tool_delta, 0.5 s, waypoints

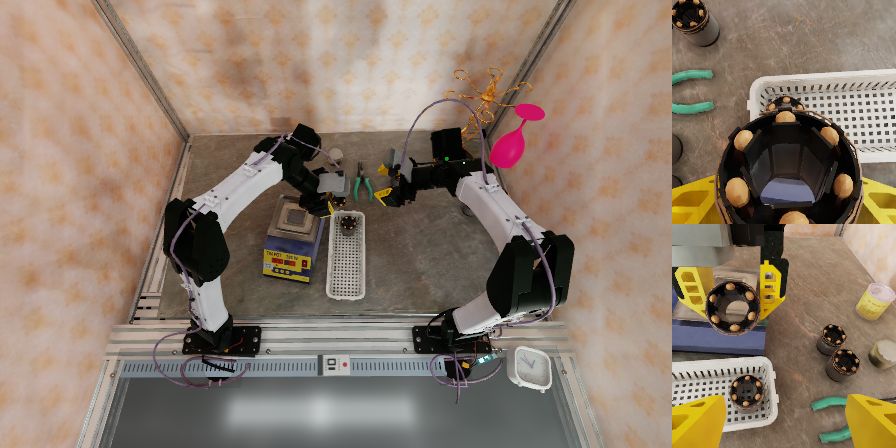R 117 624 468, -84 49 23, 19 -14 97, 64. L -13 682 447, 56 83 0, -10 6 -99, 50. Camera 852, 0 87 49, 100 0 0

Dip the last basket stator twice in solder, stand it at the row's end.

R463507514460485526499 L461498457506458536459
